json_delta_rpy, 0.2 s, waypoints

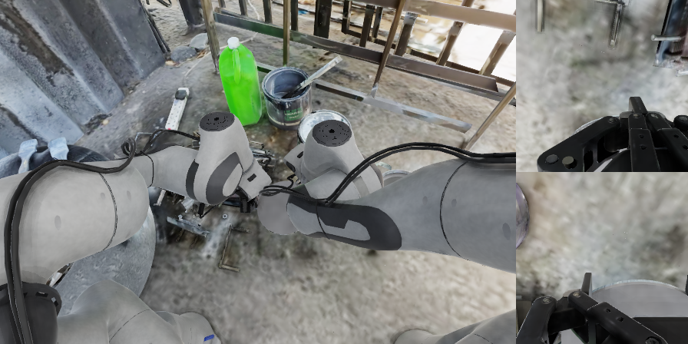R 349 -31 152, 1 7 -100, -100 -3 -1, 88. L 348 131 162, -6 -8 -99, 100 0 -7, 0. Camera 5 -1 935, 50 14 -86, 8 -99 -12

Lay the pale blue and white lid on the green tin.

{"right": {"position": {"x": -1.9, "y": 9.2, "z": 61.6}, "rotation": {"roll": 3.2, "pitch": -0.2, "yaw": -1.5}}, "left": {"position": {"x": 6.6, "y": -53.6, "z": 58.3}, "rotation": {"roll": -1.1, "pitch": -0.5, "yaw": -1.5}}}
